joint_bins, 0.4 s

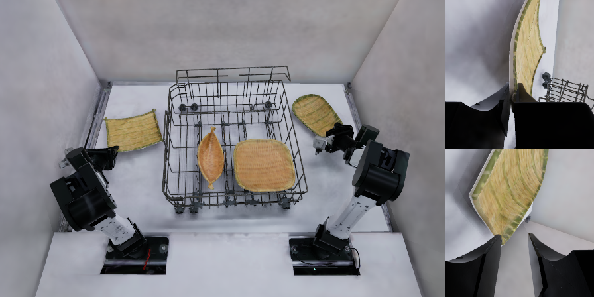R joints -26 105 45 25 -40 -112, 448 -432 71, 85 29 -44, 43 12 90, 32. L joints 36 89 27 31 25 -65, 350 436 67, 88 12 -46, 48 -12 87, 8. Camera -194 28 952, 53 -1 -85, 0 -100 1

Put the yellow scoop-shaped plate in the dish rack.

128 128 128 130 128 129 91 128 128 128 128 128 128 0
